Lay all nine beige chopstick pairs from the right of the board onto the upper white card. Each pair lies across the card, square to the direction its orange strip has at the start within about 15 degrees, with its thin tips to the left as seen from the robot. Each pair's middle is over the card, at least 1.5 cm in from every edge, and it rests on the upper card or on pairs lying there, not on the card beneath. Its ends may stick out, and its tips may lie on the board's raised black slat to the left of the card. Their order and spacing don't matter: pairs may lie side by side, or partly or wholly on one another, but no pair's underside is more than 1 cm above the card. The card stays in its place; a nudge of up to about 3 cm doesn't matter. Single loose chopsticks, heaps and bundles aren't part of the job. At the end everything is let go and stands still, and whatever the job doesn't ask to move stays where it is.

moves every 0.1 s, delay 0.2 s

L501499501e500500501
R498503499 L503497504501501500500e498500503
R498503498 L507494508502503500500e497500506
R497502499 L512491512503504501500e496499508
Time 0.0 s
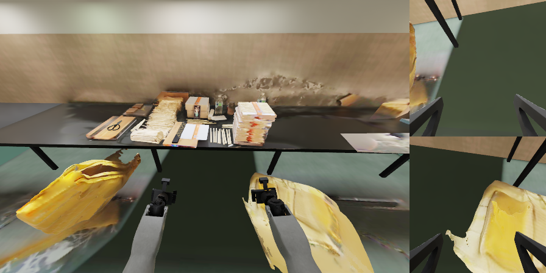C535 R583684366507560580599487501089e578656215 L440686366490561578599517499089e449656215 E500536

R497502499 L515486516504505501500e495499511
R498501499 L517482520505507501500e494499515
L519479523505508501500e492498517
L523477524506509501500e491498519
L527474525507510501500e491497520
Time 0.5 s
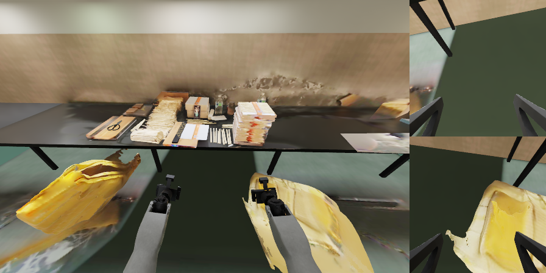C535 R583684366507560580599487501089e578656215 L448681371498557582598516491089e448655218 E500536

L528472525507511502500e490496522
L531470526508512503500e489496524
L533468526509513503500e488495525
L535467524508514503500e487494526
L535467522508514504500e486492527
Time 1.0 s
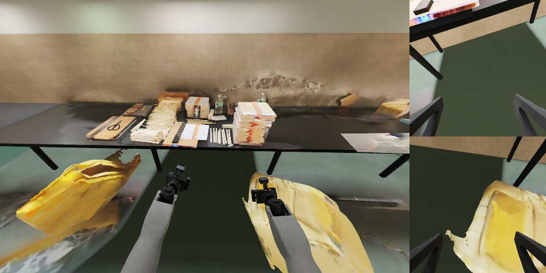C535 R583684366507560580599487501089e578656215 L465668382515546587594520473089e444654227 E500536

L536466521509515504500e485491528
L537466518509516505500e485490529
L537468515509516506500e485489529
L537469513509517506500e484487530
L536471510508518507500e483486531
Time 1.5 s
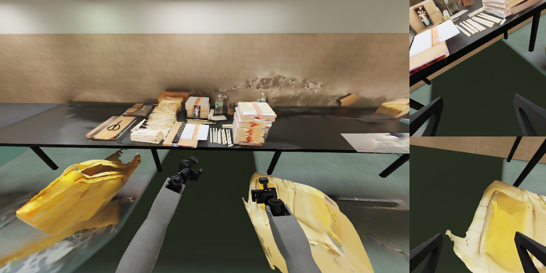C535 R583684366507560580599487501089e578656215 L489651391541534585580531449089e438649242 E500536

L533473508508518508500e483484531
L531474505509517509500e482483530
L529478502508517510500e482481530
L526483500507518511500e482480529
L521485499507518511500e482478529
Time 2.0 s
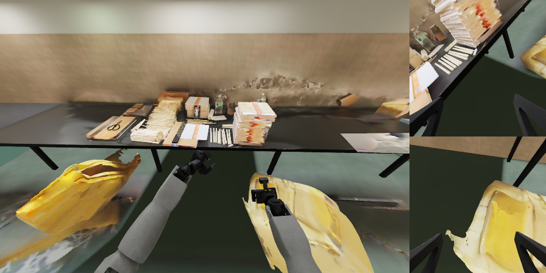C535 R583684366507560580599487501089e578656215 L508641392562530573558546432089e431643254 E500536

L517488498507518512500e481477528
L513492496507517513500e481476527
L507495496506516514500e481475526
L502498496505516515500e481473525
L496500497505516515500e481472524
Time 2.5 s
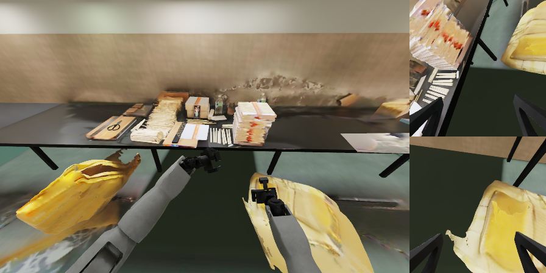C535 R583684366507560580599487501089e578656215 L521637387577537551521561424089e423633267 E500536

L491502497505515515500e481472522
L484505498504514516500e481471520
L479507499503514517500e481471519
L475506501503513517500e481470518
L470505502504512517500e481470516
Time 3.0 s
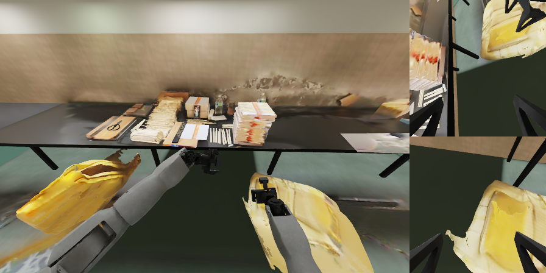C535 R583684366507560580599487501089e578656215 L520641381578556529480566427089e415621277 E500536

L466505502503511517500e481470513
L461506503502510517500e481471511
L457505505502509517500e482471510
L455503506502508516500e483471508
L452501506501508516500e483472507
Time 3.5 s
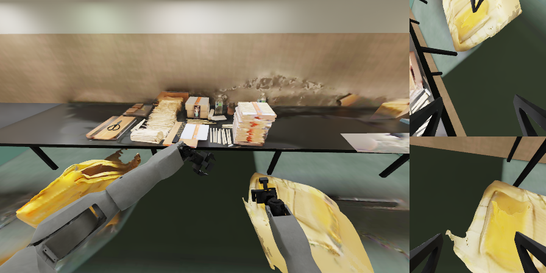C535 R583684366507560580599487501089e578656215 L507646378563576514446556438089e407608284 E500536

L450500506501507516500e484473506
L450498507501506516500e485474505
L450497506500505515500e485475504
L451496507500505514500e486476503
L451495507500504514500e487477501
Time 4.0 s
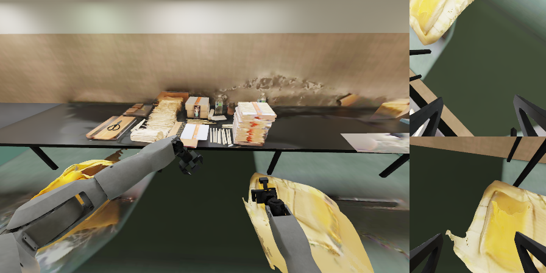C535 R583684366507560580599487501089e578656215 L485649378541591505423537448089e400596287 E500536

L452493506501504513500e487478500
L455492505501503512500e488480499
L456492505500502511500e489482499
L460492505499502510500e491483499
L463492504500502509500e491485499
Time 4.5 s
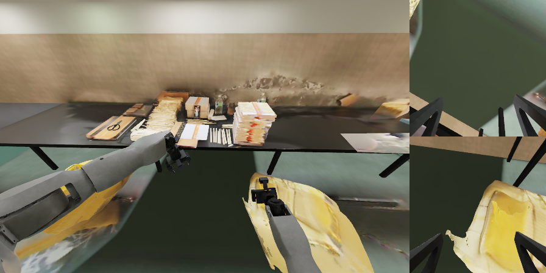C535 R583684366507560580599487501089e578656215 L464649379519598502412518455089e394586288 E500536

L467491504500502508500e492486498
L470492503500501507500e493488498
L475493503500500506500e494490498
L479494502500500505500e495492498
L484496502500500503500e496494498
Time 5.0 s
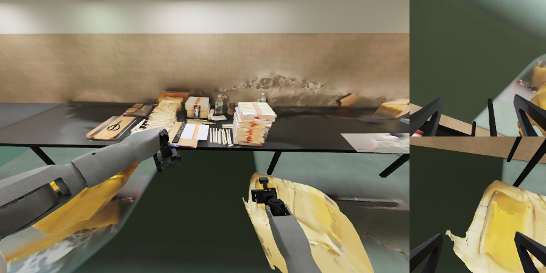C535 R583684366507560580599487501089e578656215 L449646379505600499409504459089e391580287 E500536

L489497502e497496499
L492498502e498498499
L495499501
L496499501
L496499501
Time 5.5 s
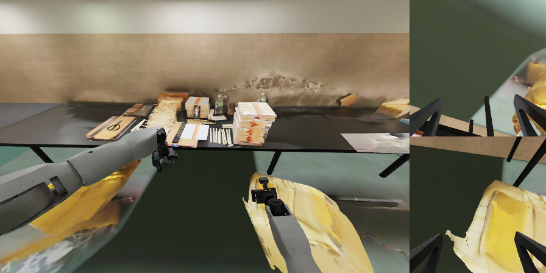C535 R583684366507560580599487501089e578656215 L444645380501600499408501460089e390578287 E500536

L496499501
L497499501
L498499501
hold
hold
hold
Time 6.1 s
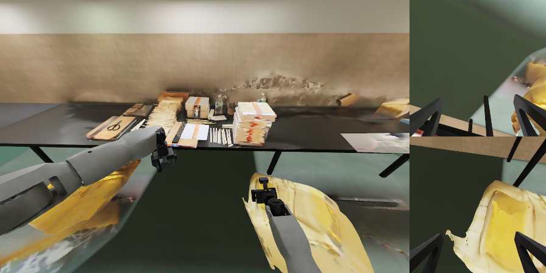C535 R583684366507560580599487501089e577656215 L443645380501600499409500459089e389578287 E500536

B505501497
B510503494
B514504492
B518505490
B519506490
B520506490
B520506490
B520506489
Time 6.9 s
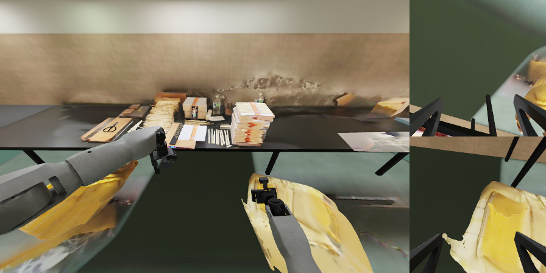C536 R589684363507560579599487500089e582657211 L449645377501600499408500460089e394579285 E500536

B520506489
B519506489
B519506490
B519506490
B519506490
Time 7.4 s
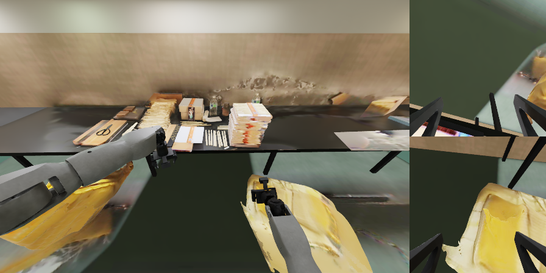C536 R587684364507560579599487501089e580657213 L446645378501600499409500459089e392579285 E500536

B520506490
B520506489
B520506489
B519506490
B519506490
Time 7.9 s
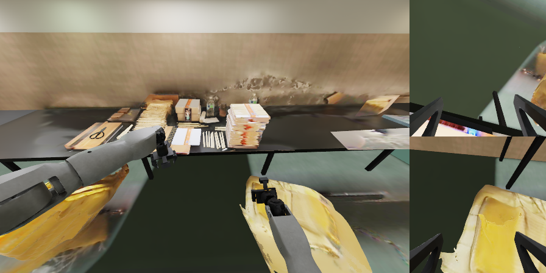C536 R584688360507560579599487501089e578660209 L444649374501600499409500459089e390582281 E500536

B519506490
B519506489
B520506489
B520506490
B520506490
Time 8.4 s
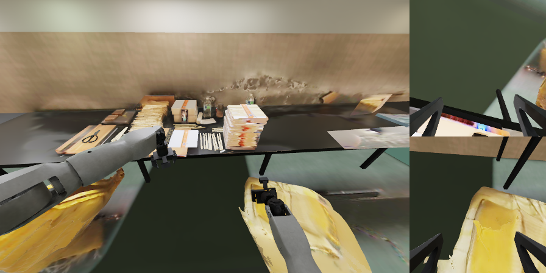C535 R585684366507560580599487501089e579656214 L444645379501600499409500459089e391579286 E500536

B520506490
B519506490
B519506490
B519506489
B519506489
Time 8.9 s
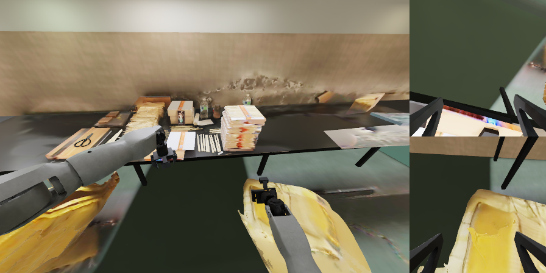C535 R584683366508560579599487500089e576656214 L444644381501600499408500461089e389578289 E500536

B519506490
B519506490
B519506490
B520506490
B520506489
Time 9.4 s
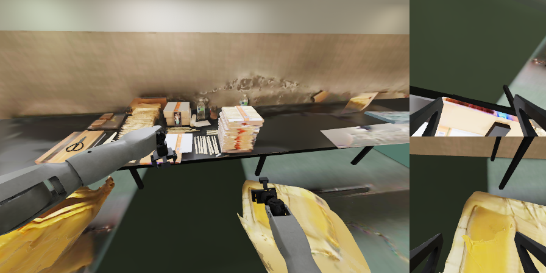C536 R586683364507560579599487501089e580655212 L446644378501600499408500460089e392577285 E500536

B520506489
B519506489
B519506490
B519506490
B519506490
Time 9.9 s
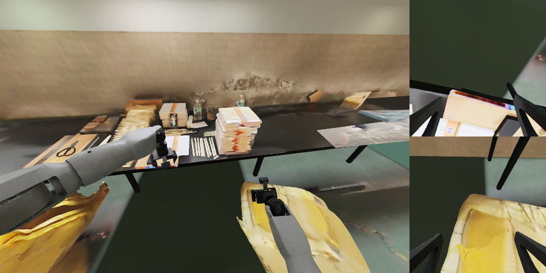C536 R584686365507560579599487501089e578658214 L444647379501600499409500459089e390581286 E500536

B519506490
B519506490
B519506489
B519506489
B520506489
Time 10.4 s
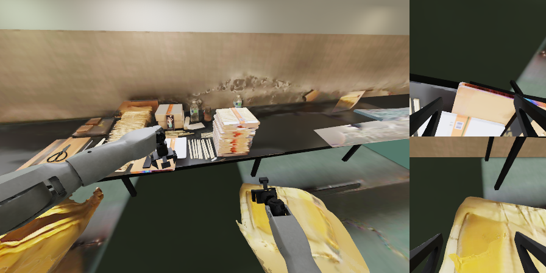C536 R583685366507560579599487501089e576657215 L442646380501600499409500459089e388579287 E500536

B520506490
B520506490
B519506490
B519507490
B519507489
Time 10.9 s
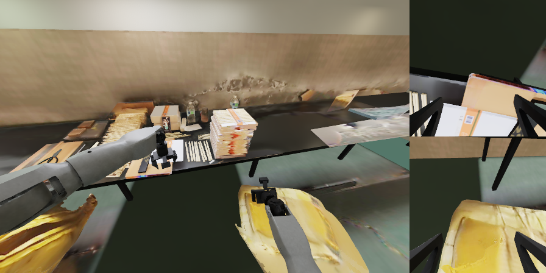C536 R585686364508560579599487499089e576658212 L445647380501600499408500461089e389580288 E500536

B519507489
B519506489
B519506490
B519506490
B519506490
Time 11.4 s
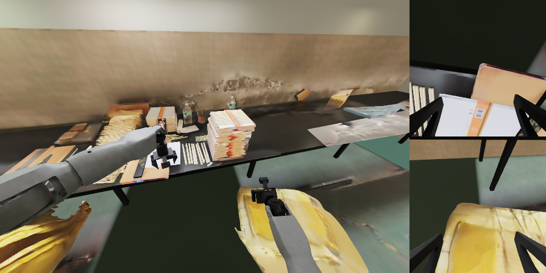C535 R583681368507560580599487501089e577653216 L442642381501600499409500459089e389575288 E500536

B520506490
B520506489
B520506490
B520505490
B519505490
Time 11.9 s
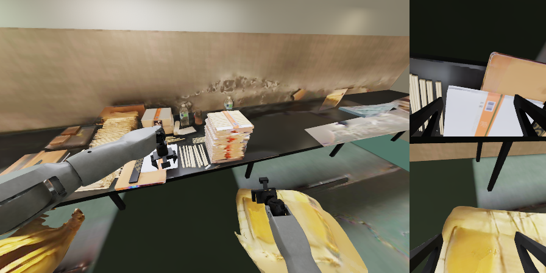C535 R584682366508560579599487499089e575654215 L444643382501600499408500461089e388576290 E500536

B519505490
B519505489
B520505489
B520504489
B520504490
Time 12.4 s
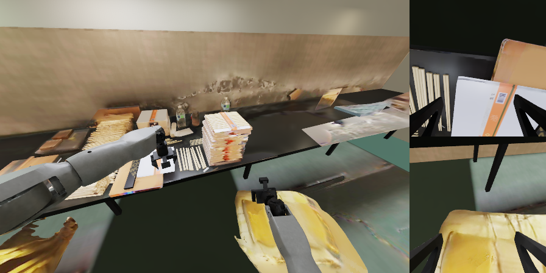C535 R586685367507560579599487501089e579657216 L446646381501600499408500460089e392579289 E500536

B520504490
B520504490
B520505490
B520505489
B520505489
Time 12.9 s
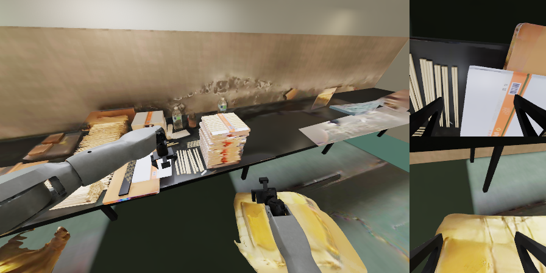C536 R585684364508560579599487500089e577656213 L444645379501600499408500460089e390578287 E500536

B520504489
B520504490
B519504490
B519504490
B519504490
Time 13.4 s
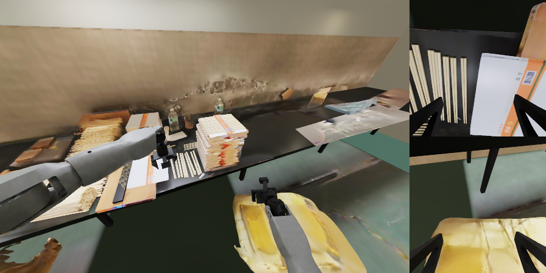C535 R585681367508560579599487500089e577653215 L444642382501600499408500460089e390575289 E500536

B520504490
B520505489
B520505489
B520505490
B520505490
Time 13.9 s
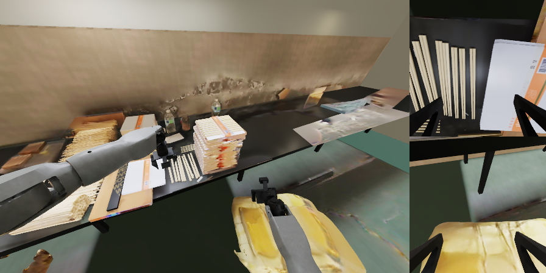C535 R584685367507560579599487500089e577657216 L443646382501600499408500460089e389579289 E500536

B520504490
B520504489
B520504489
B520504490
B520505490
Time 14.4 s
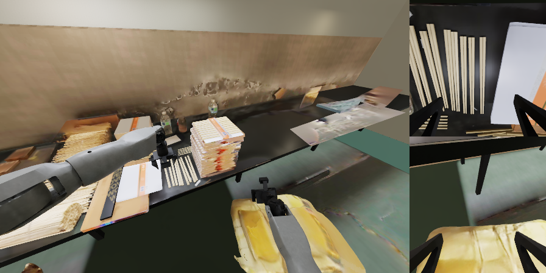C536 R584686365507560580599487501089e579658213 L444647378501600499409500459089e390580284 E500536

B520505490
B520505490
B515503493
B510502496
B506501498
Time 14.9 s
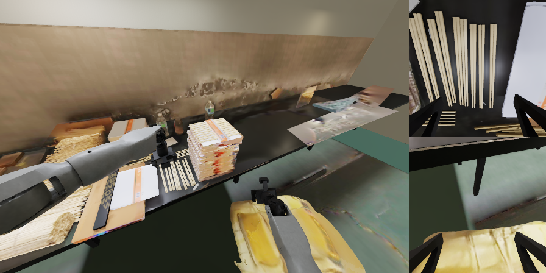C535 R584678364508560579599487499089e575650212 L444639380501600499408500461089e388572287 E500536

hold
hold
hold
hold
L497509500500501500479
L493518500500501501479
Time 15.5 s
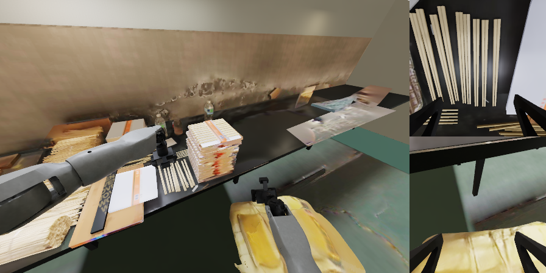C535 R585683365507560579599487500089e578655214 L444644380501600499408500460089e390577287 E500536

L489528499500502501490
L487537496
L489533495499502500500
L493528496
L498524498
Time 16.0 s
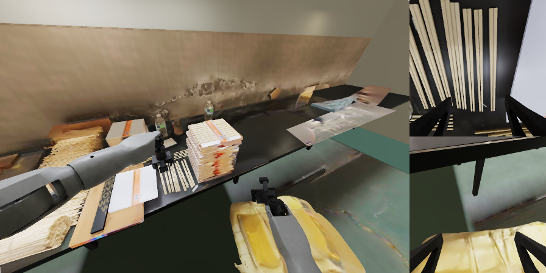C535 R585683365507560579599487500089e578655214 L440653380500600501407500462067e390580286 E500536

L499521499
L501517499
L501514499e503499504
L501513498e503498504
L500508500
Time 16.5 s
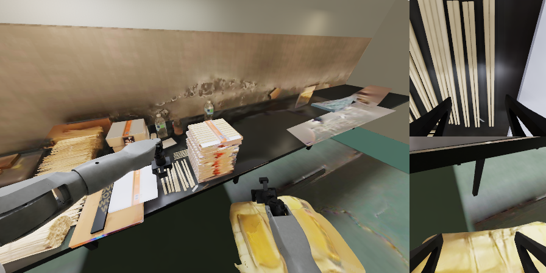C535 R585683365507560579599487500089e578655214 L438664380500600500407501463067e391584285 E500536

L502503504
L502506502
L503508500
L502507500
L502505499
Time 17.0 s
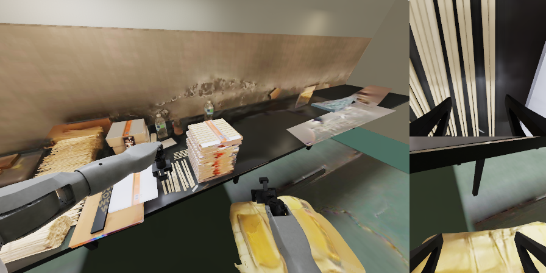C535 R585683365507560579599487500089e578655214 L438668380500600500407500463067e392584286 E500536

L501503499
L501502499
L501502499
L501502499
L501502499
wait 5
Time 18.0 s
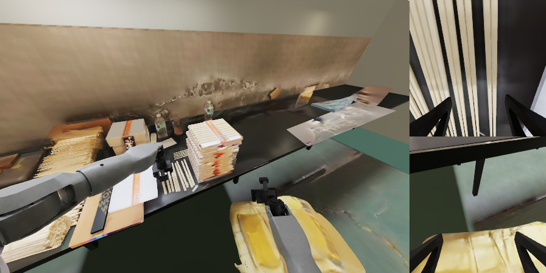C535 R585683365507560579599487500089e578655214 L438669380500600500407500463067e393585286 E500536

L501505500
L502508501
L502509500
L502508500
L501507501
L499507501
L499507500
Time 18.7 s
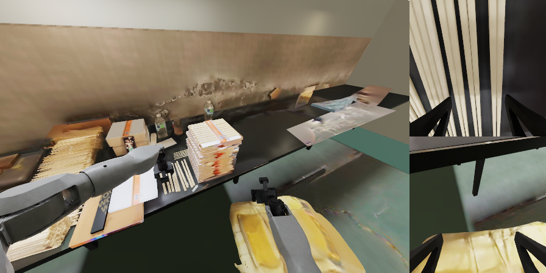C535 R585683365507560579599487500089e578655214 L439672380500600500407500463067e394586286 E500536

L499504500
hold
hold
hold
L500500500500501500495
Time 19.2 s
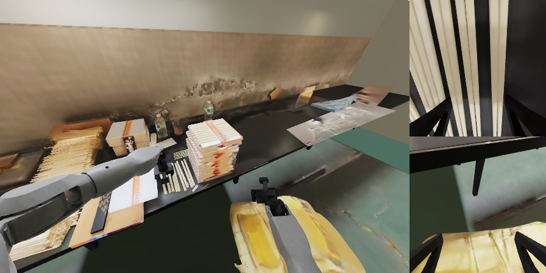C535 R585683365507560579599487500089e578655214 L439675380500600500407500463067e395587287 E500536

L500500500500501500495
L500500500500500500490
L500500500500500500490
L500500500500500500490
L500500500500500500490
L500500500500500500490
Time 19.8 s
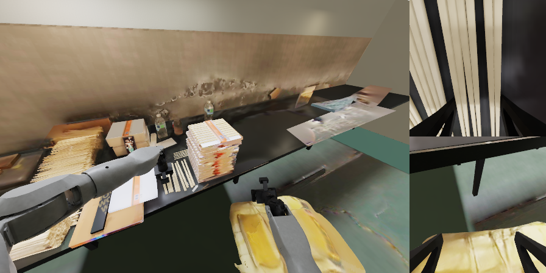C535 R585683365507560579599487500089e578655214 L439675380500600500407500463051e395587287 E500536

L500500500500500500490
L500500500500500500490
L500500500500500500490
L500500500500500500490
L500500500500500500495
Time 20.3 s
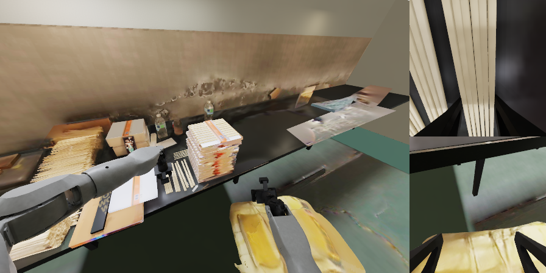C535 R585683365507560579599487500089e578655214 L439675380500600500407500463038e395587287 E500536

L500500499500500500495
L500500500500500500495
L500500500500500500505
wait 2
L500490500
L500481500
L500466500500499500500
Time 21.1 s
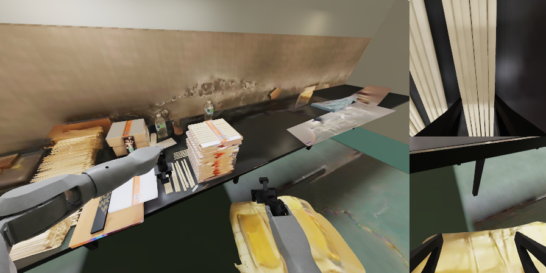C535 R585683365507560579599487500089e578655214 L439674380499600500407499464038e394586286 E500536

L496452503
L490451505502492499500
L486458504502486500500
L481478500500482500500
L480492499500481500500
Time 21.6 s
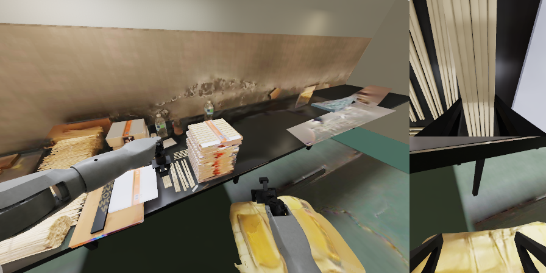C535 R585683365507560579599487500089e578655214 L438657380500600500410500457038e390581285 E500536

L481501497500480500500
L481502497500480500500
L480500498499480500500
L479499499499480500500
L480499499500480500500
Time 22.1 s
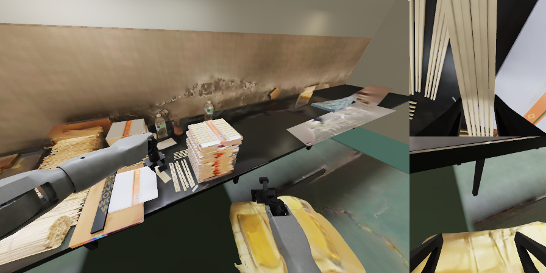C535 R585683365507560579599487500089e578655214 L429654379499600500432499427038e386579282 E500536

L480500498500480500500
L480501497500480500500
L480501498500480500500
L480500498500480500500
L480499498500479499500
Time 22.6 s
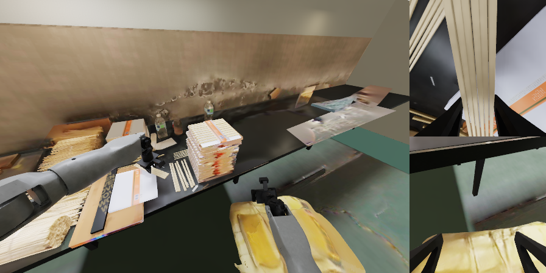C535 R585683365507560579599487500089e578655214 L421654379499600500459500409038e384579280 E500536

L480499498500479499500
L479500498500480500500
L480502498500480500500
L481502498500480500500
L482507498500481500500
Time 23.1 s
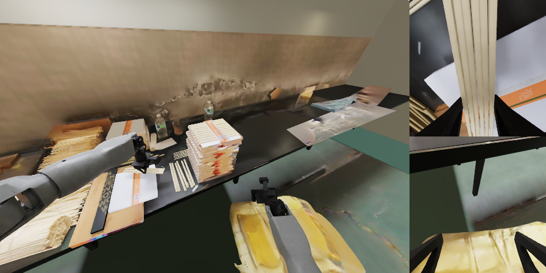C535 R585683365507560579599487500089e578655214 L411653378500600500498500400038e382579277 E500536

L483510498500483500500
L488509498499488500500
L491508498499491500500
L493507500500492499500
L494506500501493499500
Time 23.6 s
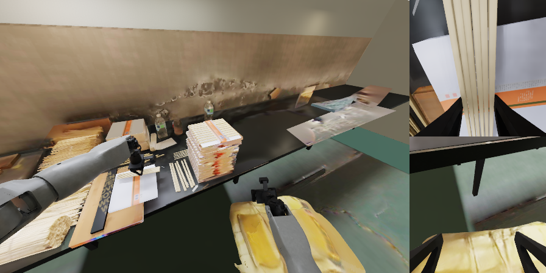C535 R585683365507560579599487500089e578655214 L405657378499600499522499402038e381581275 E500536

L494506499500494500500
L495506499500495500500
L497506500500496500500
L498506500500496499500
L499505500
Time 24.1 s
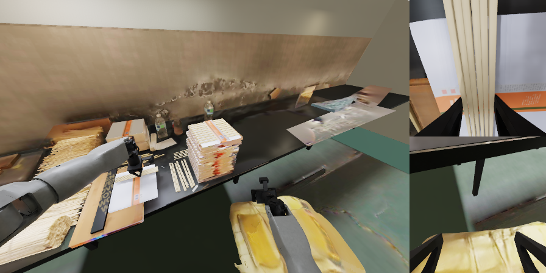C535 R585683365507560579599487500089e578655214 L401660378499600499533500406038e381582274 E500536

L500502500
L501500501
L501499502
L501499501
L501499501
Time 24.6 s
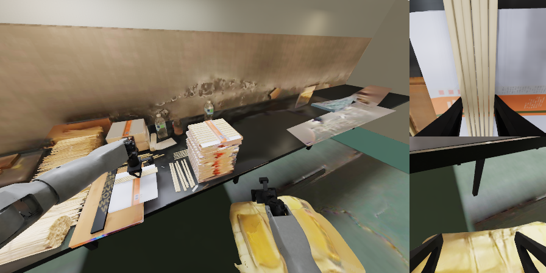C535 R585683365507560579599487500089e578655214 L401662377500600499535499406038e381583274 E500536

hold
hold
hold
L501500500500500500525
L500500500500500500525
L500500500500500500516
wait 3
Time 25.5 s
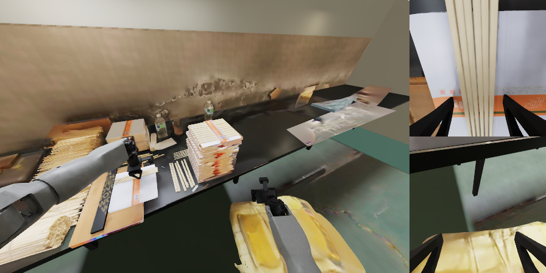C535 R585683365507560579599487500089e578655214 L401661378500600499535499406062e381583274 E500536

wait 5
L500495500500500500521
L500490500500500500521
L505483501500504500512
L508476502500507501500
L514481504501514501500
